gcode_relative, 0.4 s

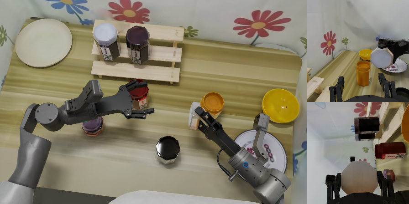R 350 -48 192, 64 77 -1, 0 0 -100, 71. L 378 93 213, 35 -93 -4, -93 -36 3, 72. Camera 125 44 892, 34 4 -94, 12 -99 0

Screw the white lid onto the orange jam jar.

T1 G91 G1 X0.0 Y0.0 Z0.0 A0.0 B0.0 C0.0 S57.7
T2 G91 G1 X-18.4 Y-58.2 Z-9.0 A-1.4 B-2.5 C-9.4 S72.4
